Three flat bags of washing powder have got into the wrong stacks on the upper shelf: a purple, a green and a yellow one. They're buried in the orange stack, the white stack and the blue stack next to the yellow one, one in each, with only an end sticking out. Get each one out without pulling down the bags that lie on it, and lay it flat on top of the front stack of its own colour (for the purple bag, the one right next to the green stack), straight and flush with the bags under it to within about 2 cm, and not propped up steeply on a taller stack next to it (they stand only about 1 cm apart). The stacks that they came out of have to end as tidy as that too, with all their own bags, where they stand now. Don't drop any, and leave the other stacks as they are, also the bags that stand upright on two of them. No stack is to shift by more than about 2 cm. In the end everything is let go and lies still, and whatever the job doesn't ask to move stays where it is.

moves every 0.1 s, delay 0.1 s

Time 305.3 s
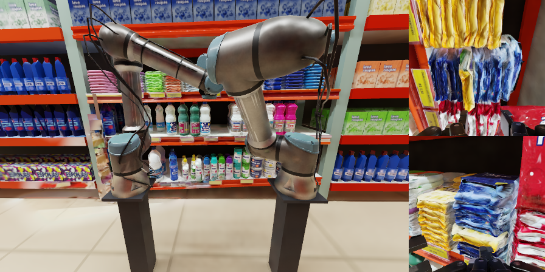C515 R567460500462534586592500540000 L546465497553501585500400501043

L502499500
hold
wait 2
R496501504500499500500 L501502505
R493503508500497500500 L501505510
R489505513500496500500 L500507516
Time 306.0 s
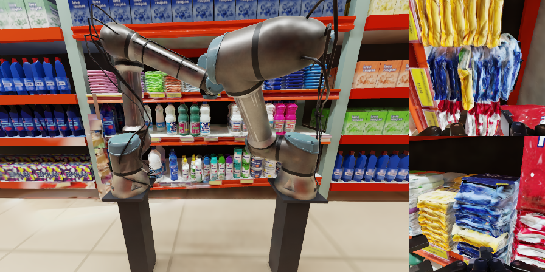C515 R567460500462534586592500540000 L546465498553500585500400501043

R490505512500496500500 L500507515
R489506514500496500500 L500508517
R488507515499496500500 L500509518
R487507516499495500500 L500509520
R489506514499496501500 L500508518
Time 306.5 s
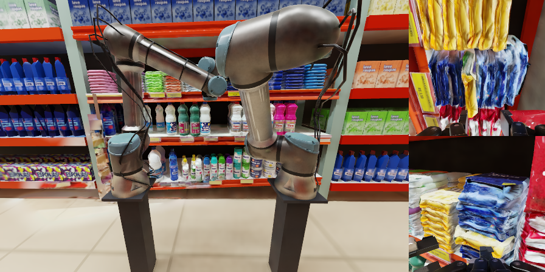C515 R564461503459534585590499544000 L547468502553500585500400501043

R488505515500496500500 L500508519
R488505515500496500500 L500509519
R487506516500495500500 L500510520
R489505514500496500500 L500508517
R488505514500496500500 L500507517
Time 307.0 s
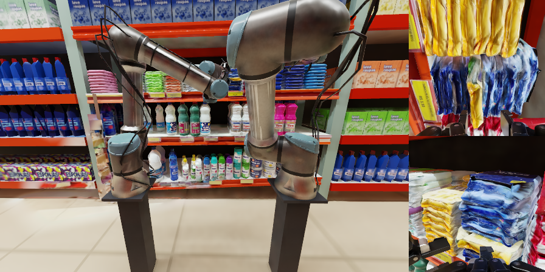C515 R560463508455534582588500548000 L547470508553500585500400501043

R488505514500496500500 L500506516
R488505514500496500500 L501505515
R489505514500496500500 L501504515
R491503511500497500500 L500503511
R492503510500497500500 L500502510
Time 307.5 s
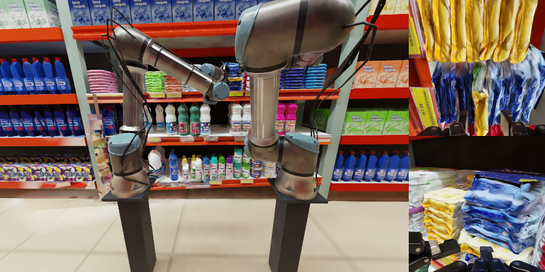C515 R557465512451534580586500552000 L547472512553500585500400501043

R493502510 L500502509
R494502510500497500500 L500501509
R494502510 L501501509
R494502510 L501501508
R495502508 L501501507
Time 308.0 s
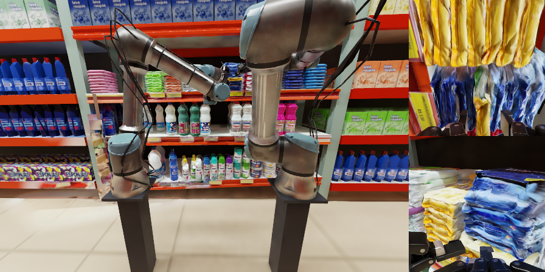C515 R555466515449534579584500554000 L547472515553500585500400501043

R496501508 L500500507
R497501507 L500500507
R497501507 L500500507
R498501507 L500500507
R498501507 L501501506
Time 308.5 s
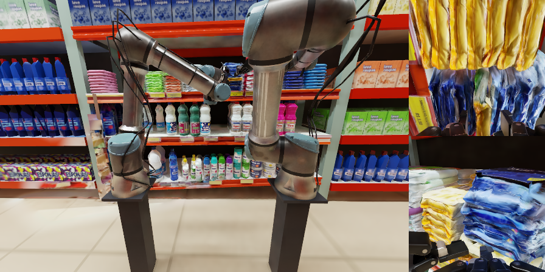C515 R554467517449534579584500555000 L548472517553500585500400501043

R498500506 L501501506
R498500506500499500500 L500501505
R498500505 L500500505
R499500505 L500500505
R499500504 L500500505
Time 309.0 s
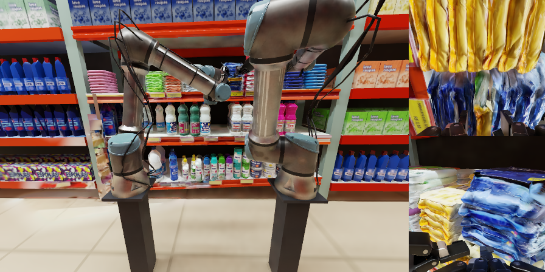C515 R554467519448534579584500555000 L548472519553500585500400501043

R499500504 L500500505
R499500504 L500501505
R498499504 L500501504
R498499504 L501501504
R499499504 L501501504
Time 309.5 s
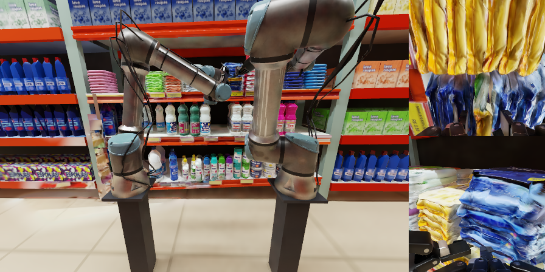C515 R553467520448534578583500555000 L548472520553500585500400501043

R499500505 L501500505
R499500504 L500500505
R499500503 L500500504501500501460
R499500502 L500500502501500501460
L500501501501500501460
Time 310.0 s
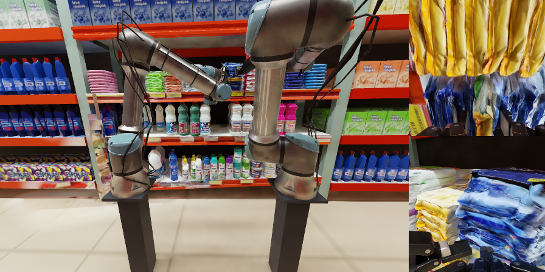C515 R553467521448534578583500555000 L548472521553500585500400500043

hold
L499500501500500500463
L499500501500500500477
L499501501500500500485
L499501501500500500485
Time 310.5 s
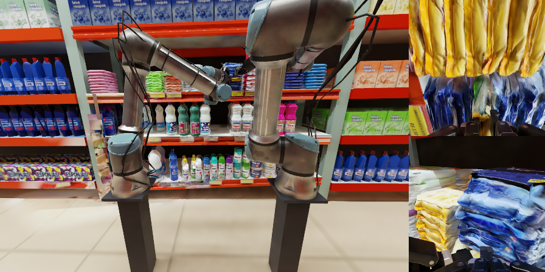C515 R553467522448534578583500555000 L548472521553500585500400500015

L499501500500500500485
L499501500
L500500500
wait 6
L500500494
L499500488
L499500482
L500499477
L501499475
L501499474
L500499479
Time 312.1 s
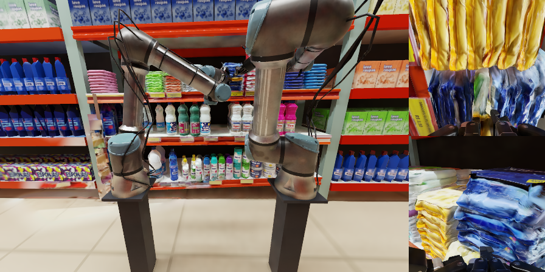C515 R553467521448534578583500556000 L548473517553500585501400500015

L500498479
L500498478
L500498476
L500498475
L500498474
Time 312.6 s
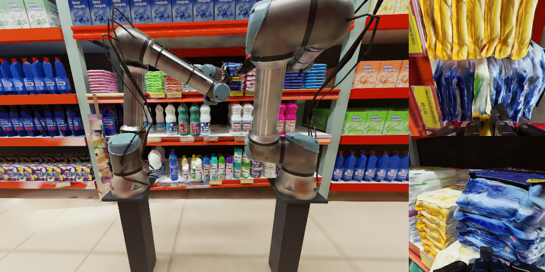C515 R553467521448534578583500556000 L548473511553500585501400500015

L500498474
L500498479
L501498479
L501498478
L501498476
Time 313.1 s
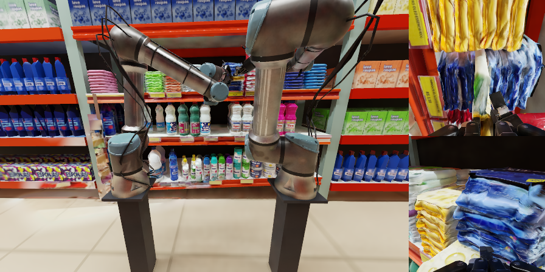C515 R553467521448534578583500556000 L548473504553500585501400500015

L500498475
L500498474
L500498474
L500498479
L500498479
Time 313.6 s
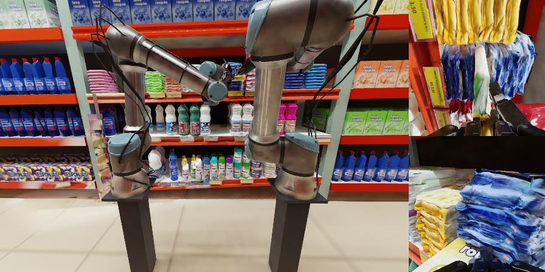C515 R553467522448534578583500555000 L548472497553500585501400500015

L500499479
L500499477
L500499476
L500499475
L501499474
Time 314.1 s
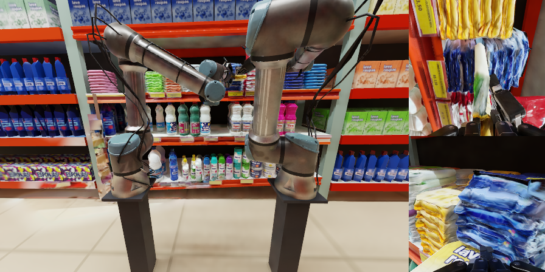C515 R553467522448534578583500555000 L548472491553500585501400500015

L501499479
L501499479
L500499479
L500499477
L500499476
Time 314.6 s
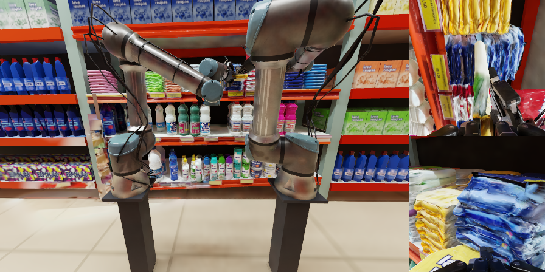C515 R553467522448534578583500555000 L548472484553500585501400500015

L500499475
L500498474
L500498480
R502495497 L500497485
R504491493 L500495490
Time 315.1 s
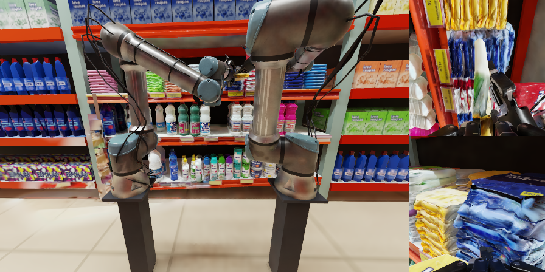C515 R553467522448534578583500555000 L548472477553500585501400500015

R506486490 L500494493
R507482488 L500493494
R508481486 L500492495
R507483488 L499492496
R507485486 L496491497
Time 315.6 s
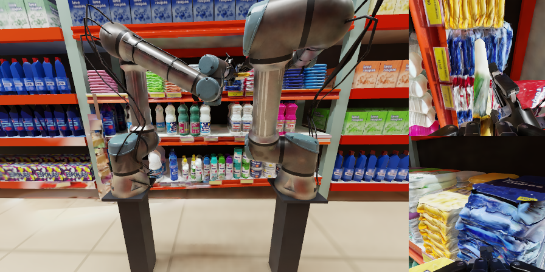C515 R555464519448534578583500555000 L548471475553500585501400500015

R507486484500501500500 L493489498
R507487482500502500500 L491488499
R507488480 L489487499
R507488479500503500500 L488487499
R506490482 L489488500
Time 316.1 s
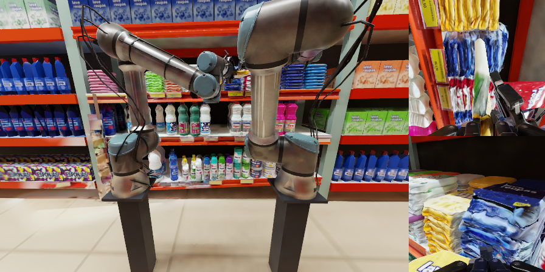C515 R557460514449534579584500554000 L546468475553500585501400500015

R507490482500503500500 L489488500
R507490482 L489488500
R507490481500503500500 L488488500
R507489480 L488487500
R507489479500503500500 L487487500
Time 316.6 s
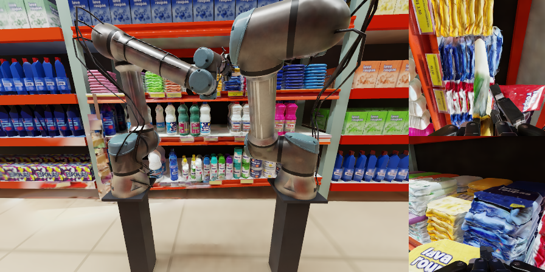C515 R559457509451535580586500552000 L543465475553500585501400500015

R506490482 L489489500
R505492486 L487487500
R503494491 L486486500
R501496495 L484484500
R500497497 L483483500
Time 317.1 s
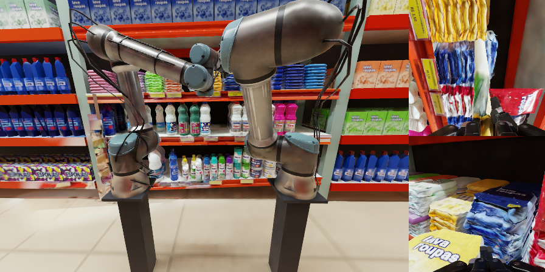C515 R561454504453535581587500550000 L539461475553500585501400500015

R500498499 L482482500
L482482500
L482482500
L482482500
L482482500
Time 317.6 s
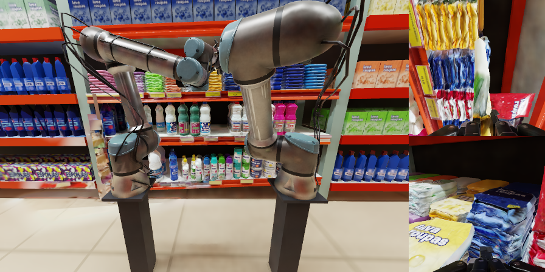C515 R561454503453535581587500550000 L534456475553500585501400500015

L482482500
L482482500
L482482500
L482482500
L482482500
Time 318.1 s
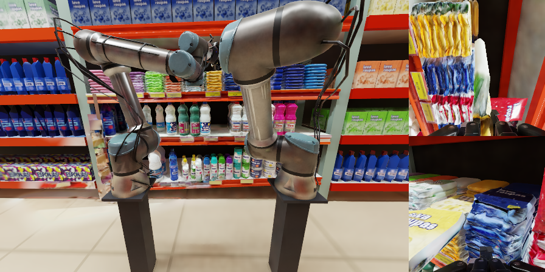C515 R561454503453534581587500550000 L529451475553500585501400500015

R501501498500501500500 L481483500
R503501497 L480485501499501499490
R504501496500503500500 L480487501
R505501496 L481489501
R505501496 L482491501500502500490
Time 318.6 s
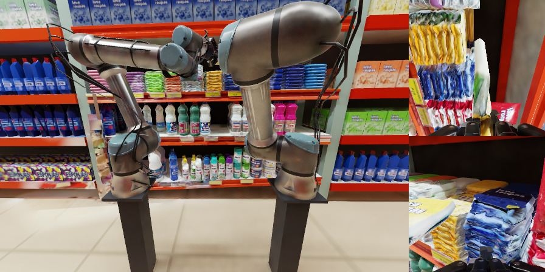C515 R562454503454534582587500549000 L523447476553500585500400500015

R505501496500503500500 L484492500
R504501496 L487493500
R503501496 L488495500
R503501497 L489497500500502500490
R503502497500502500500 L489498500
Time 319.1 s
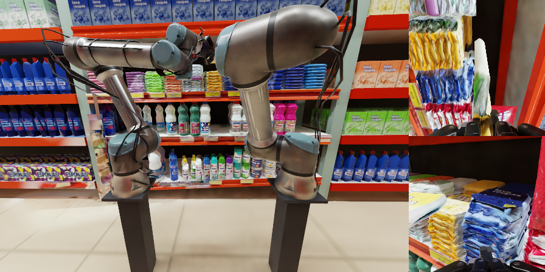C515 R563453502456534583588500547000 L519445476554500584501400500015

R503501498 L489499500
R503501498 L490499500
R503501498 L491499500
R503501498 L492499500500502499490
R502502498499501501500 L492499500
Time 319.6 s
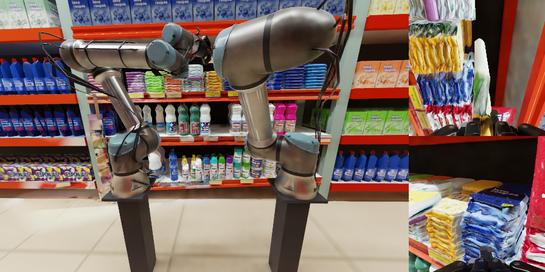C515 R564453501457534584589499546000 L516444476555500583501400500015

R502501498 L493499500
R502501498 L493499501
R501501498 L494499501
R501501499500501500500 L494499501
R501501499 L495500501
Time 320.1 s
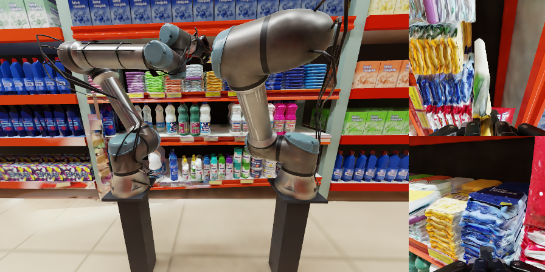C515 R564454500458534584589500545000 L514444476556500583500400500015

L495500500
R502501499 L495500500
R502501499 L495500500500501500490
R502501499 L496499500
L496499500
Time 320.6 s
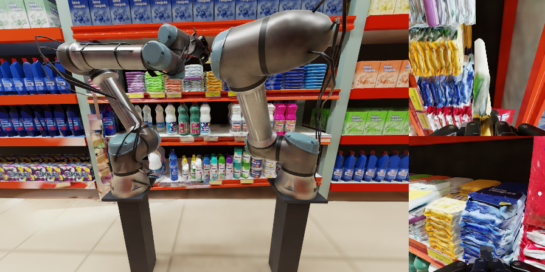C515 R565454500458534584590500544000 L512444477557500582500400500015

R501500499500501500500 L496499500
L495499500
L496500500
L497500500
L498500500
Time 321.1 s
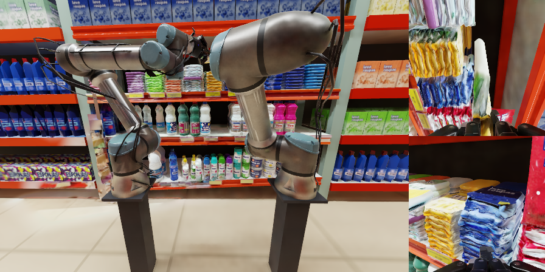C515 R565454500459534585590500544000 L511444477557500582500400500015

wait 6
L501506501500502500490
L501512501501504500490
L502517502502505500490
L501515502502504500490
L501516505502504500490
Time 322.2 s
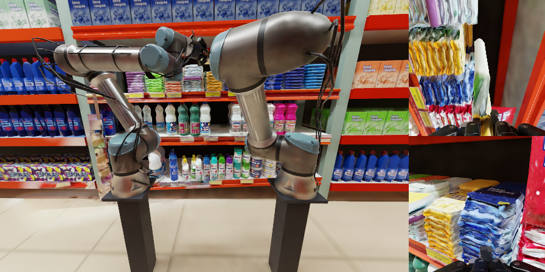C515 R565454500459534585590500543000 L511446477559499580500400499015

L502516508502504500490
L502518511502504500490
L502515510502503500490
L502512513
L501508517
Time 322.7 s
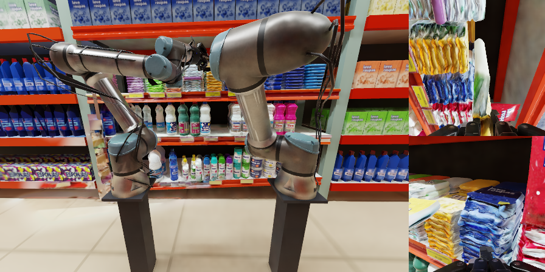C515 R565454500459534585590500543000 L512451479563498578500400497015

L501506520
L501504521
L501503523
L501501524
L501500525
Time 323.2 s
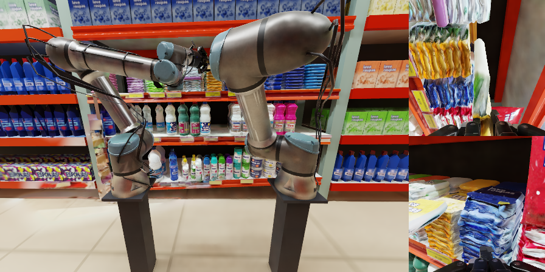C515 R565454500459534585590500543000 L512453484563497577500400496015

L501500524
L501500525
L501499525
L501499525
L500499525
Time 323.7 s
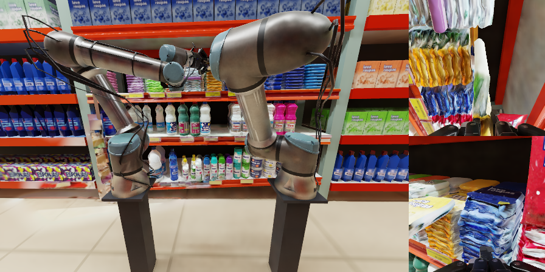C515 R565454500459534585590500543000 L512453492563497577500400496015

L500499525
L500499525
L501499525
L501499525
L501499525
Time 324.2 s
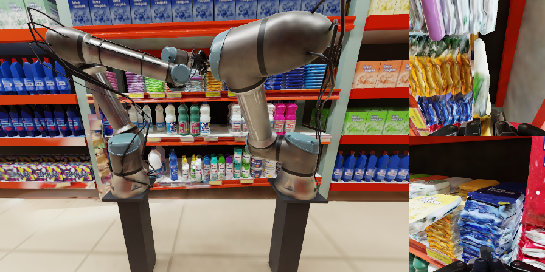C515 R565454500459534585590500543000 L513453499563497577500400496015

L501499525
L500499525
L500500525
L500500525
L500500525
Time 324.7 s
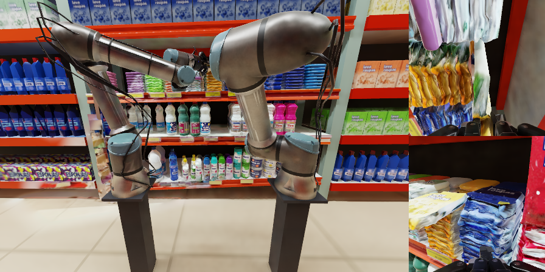C515 R565454500459534585590500543000 L513453506563497577500400496015

L501499525
L501499525
L501499525
L501499525
L500499525
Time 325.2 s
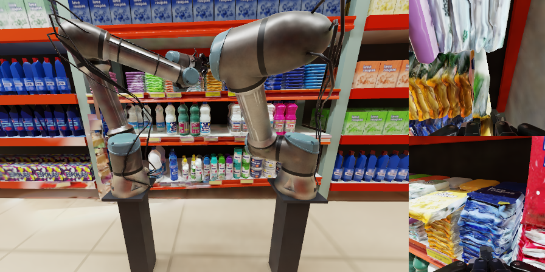C515 R565454500459534585590500543000 L513454513563498577500400497015

L500499525
L500503522
L500507520
L500507514500501500522
L500505510500501500522
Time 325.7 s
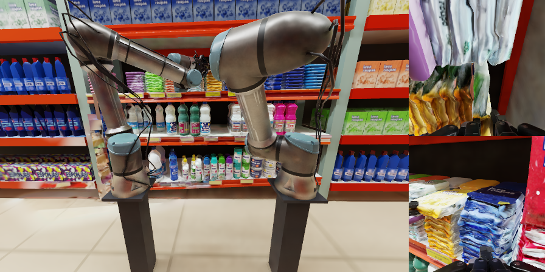C515 R565454500459534585590500543000 L514454520563498577500400497015

L500503506500501500522
L500501504500500500522
L500500502500500500521
L500501502500500500507
hold
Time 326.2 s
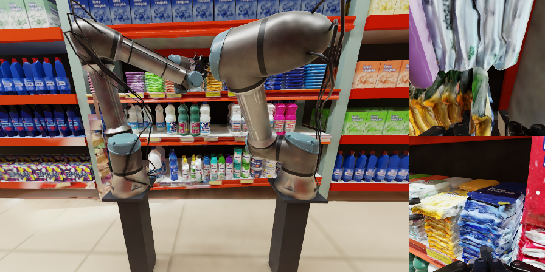C515 R565454500459534585590500543000 L514455521564498577500400497036

hold
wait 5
L500500495499500500500
L501500490
L501500485498500500500
L501500482497500500500
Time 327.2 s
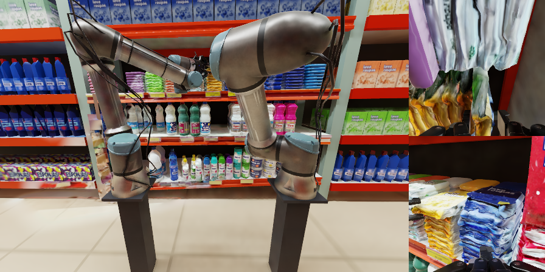C515 R565454500459534585590500543000 L514455521564498577500400497036

L502501481497500500500
L502501480497500500500
L505501485498500500488
L509501489498500500488
L512501493499500500476
